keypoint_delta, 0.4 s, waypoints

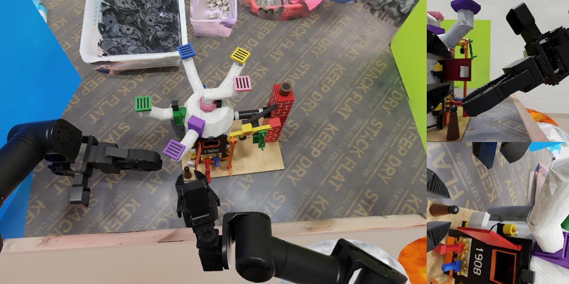R -60 808 271, -25 50 83, 96 0 29, 30. L -138 745 293, 100 0 -6, 0 100 0, 31. Camera 873, 0 91 42, 100 0 0

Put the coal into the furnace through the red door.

R496509516494498498503499501 L500500500500505500500496500
